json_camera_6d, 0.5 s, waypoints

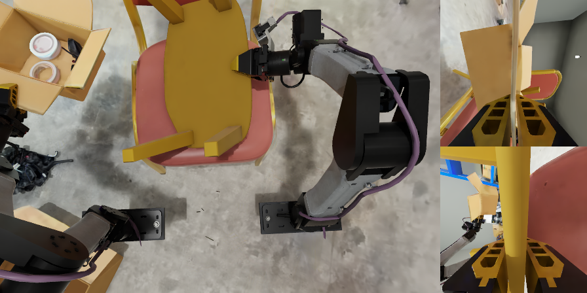R 40 -199 661, -94 -2 35, 35 -3 94, 16. L -431 -119 548, 12 -92 38, 6 -38 -92, 5. Camera 1170, 2 -19 -98
{"right": {"position": [0.040, -0.199, 0.661], "rotation": [0.006, -0.999, -0.033, 0.350, -0.029, 0.936], "gripper": 0.016}, "left": {"position": [-0.431, -0.119, 0.548], "rotation": [-0.991, -0.137, -0.008, 0.059, -0.377, -0.924], "gripper": 0.005}}

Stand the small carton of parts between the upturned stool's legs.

{"right": {"position": [0.027, -0.171, 0.695], "rotation": [-0.022, -0.983, 0.180, 0.242, 0.169, 0.955], "gripper": 0.000}, "left": {"position": [-0.432, -0.119, 0.548], "rotation": [-0.990, -0.137, -0.013, 0.064, -0.372, -0.926], "gripper": 0.000}}
